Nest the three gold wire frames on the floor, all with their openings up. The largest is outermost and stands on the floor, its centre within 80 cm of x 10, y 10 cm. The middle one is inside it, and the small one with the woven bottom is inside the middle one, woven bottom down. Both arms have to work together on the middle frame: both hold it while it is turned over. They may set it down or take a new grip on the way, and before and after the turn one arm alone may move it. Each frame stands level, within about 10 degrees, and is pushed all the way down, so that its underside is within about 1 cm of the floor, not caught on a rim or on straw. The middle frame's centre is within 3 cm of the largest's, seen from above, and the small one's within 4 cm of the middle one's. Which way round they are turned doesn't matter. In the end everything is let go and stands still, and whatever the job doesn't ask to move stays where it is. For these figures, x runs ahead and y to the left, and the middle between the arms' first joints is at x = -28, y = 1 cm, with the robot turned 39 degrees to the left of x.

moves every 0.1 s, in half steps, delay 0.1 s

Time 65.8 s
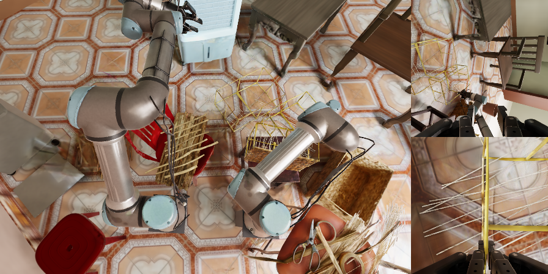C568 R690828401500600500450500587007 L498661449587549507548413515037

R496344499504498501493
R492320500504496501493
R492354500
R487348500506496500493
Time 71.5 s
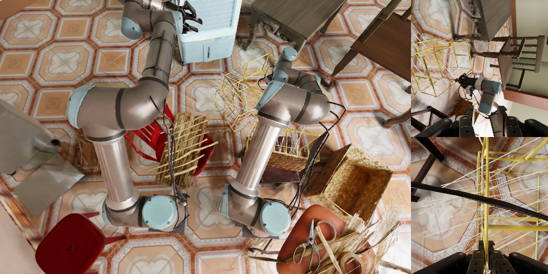C568 R610777443499600498448501585007 L498661449587549507548413515037

R500548500
R500550500
R498550501
R499550502
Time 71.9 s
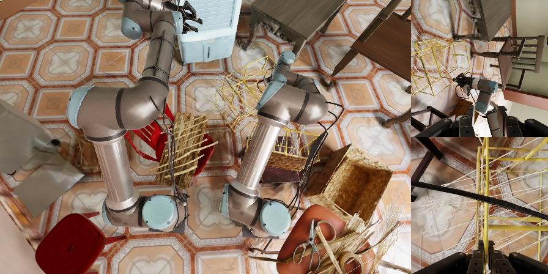C568 R611783443499600498448501585007 L498661449587549507548413515037

R499548504
R500548506
R498548507
R498548507498500499493
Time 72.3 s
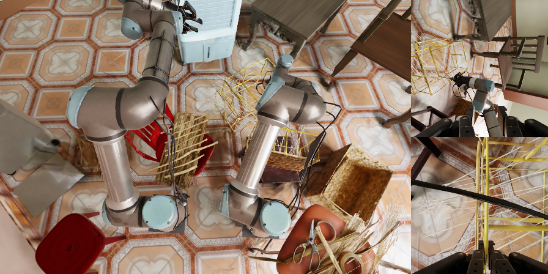C568 R611789444499600498448501585007 L498661449587549507548413515037

R498550507
R498550507
R498550507497500497493
R498548507
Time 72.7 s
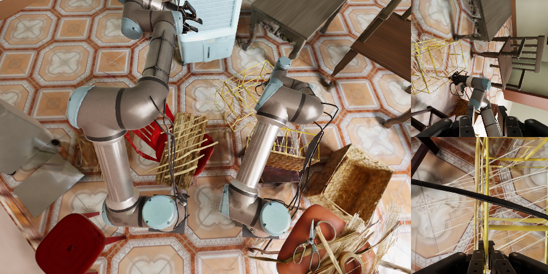C568 R611795444499600497448502585007 L498661449587549507548413515037

R498548507
R498548507496500499493
R498548507
R498550507496500499493
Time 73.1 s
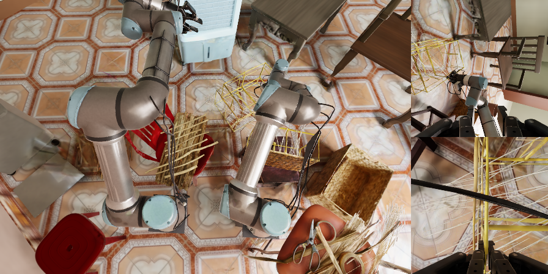C568 R611801445500600496448503585007 L498661449587549507548413515037

R498550507
R498550507497500497493
R498550507
R497550505
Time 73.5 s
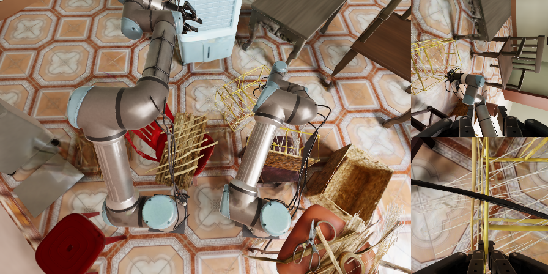C568 R611807446501600494448505585007 L498661449587549507548413515037

R497548505498500499493
R497548505
R497548503
R496550501
